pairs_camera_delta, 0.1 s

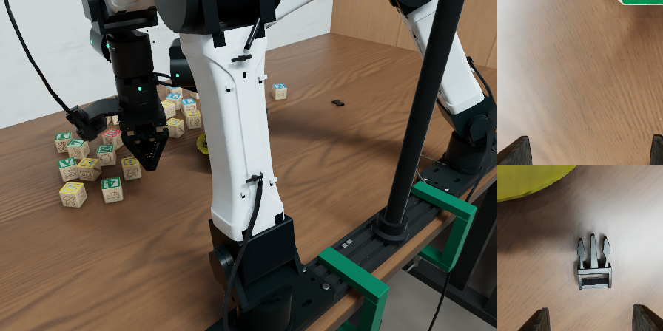R -20 -13 738, 1 83 55, 99 7 -11, 38. L -164 -16 663, 1 84 55, -31 -52 80, 54. Camera 456, 0 -83 -56

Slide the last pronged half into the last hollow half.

R: position x=+2 y=+4 z=+2 rotation rx=+0.2 ry=-0.1 rz=-0.8 grip=-1 | L: position x=-1 y=-5 z=-2 rotation rx=+0.8 ry=-0.2 rz=+0.4 grip=-1
